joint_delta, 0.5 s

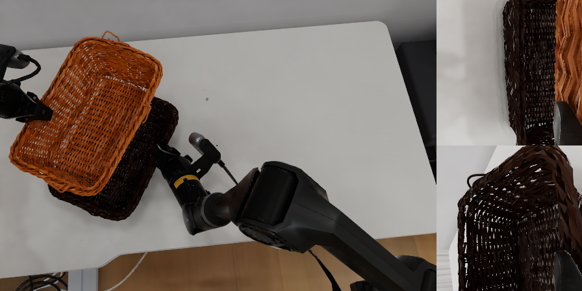R joints 60 142 -69 47 -50 51, 359 76 97, 82 33 -46, -28 -46 -84, 13. L joints 13 110 -81 -30 63 50, 401 289 240, 13 -41 -90, -47 -83 31, 13. Camera 10 -6 949, 37 -4 -93, -11 -99 0

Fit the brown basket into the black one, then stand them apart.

R501495497503492501487 L500500500500500501487
